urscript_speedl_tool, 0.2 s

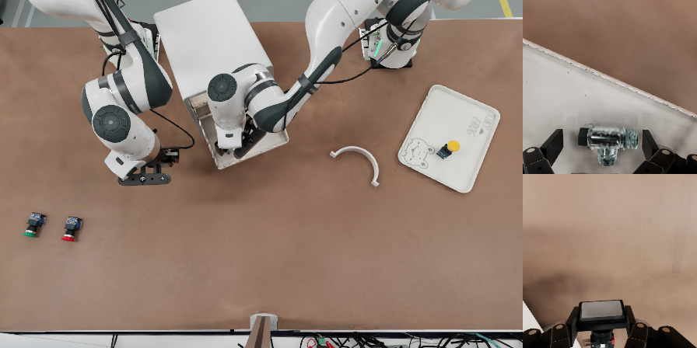R -320 860 344, -7 98 16, -100 -6 -6, 53. L -107 949 446, -1 100 6, -69 3 -72, 85. Camera 1045, -2 94 33, 100 3 0

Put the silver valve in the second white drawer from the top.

speedl(in_tool([0.000, 0.000, 0.000, 0.00, 0.00, 0.00]), a=5) # right
rq_move(217) # right
speedl(in_tool([-0.001, 0.002, -0.001, 0.00, 0.00, 0.00]), a=5) # left
rq_move(12) # left
